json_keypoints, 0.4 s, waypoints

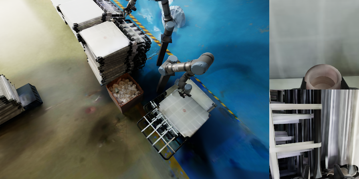R 619 -364 881, 52 24 -82, 63 54 56, 39. L -256 542 468, -30 -20 -93, 62 -78 -3, 48. Camera 388 1268 1934, 2 -45 -89, -100 -7 2
{"right": {"points": [557.1, -393.1, 979.0, 601.0, -379.9, 864.3, 638.0, -348.5, 897.0]}, "left": {"points": [-220.7, 566.2, 579.9, -235.2, 515.7, 466.8, -277.2, 568.8, 468.8]}}

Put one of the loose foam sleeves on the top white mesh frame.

{"right": {"points": [557.1, -393.2, 978.8, 600.9, -379.9, 864.1, 637.9, -348.6, 896.7]}, "left": {"points": [-335.4, 515.2, 520.0, -353.1, 457.4, 411.2, -395.0, 509.2, 410.9]}}
